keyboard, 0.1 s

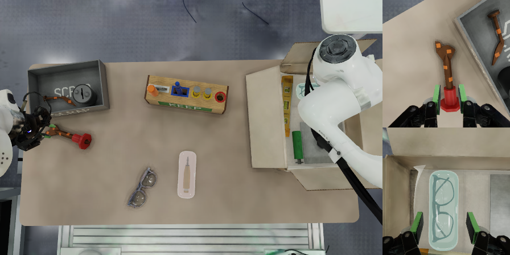R 445 819 231, 43 90 1, 3 0 -100, 69. L -476 798 82, -1 100 1, 38 0 93, 31. Camera 904, -1 99 11, 100 1 0

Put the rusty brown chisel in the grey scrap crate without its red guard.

L> f9 s1 q1 x1
